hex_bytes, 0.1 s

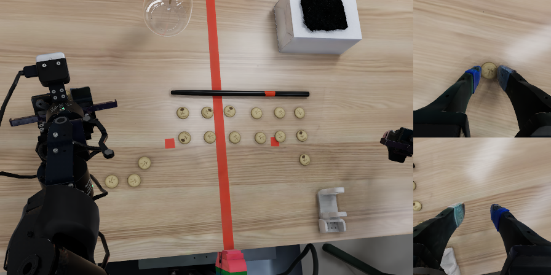R 521 609 158, 8 87 48, 98 0 -17, 33. L -105 689 224, -16 79 59, 96 0 27, 23. Camera 701, 22 95 22, 97 -23 0

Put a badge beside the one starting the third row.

800800800800800800A3F84E8267997EE808806DD3
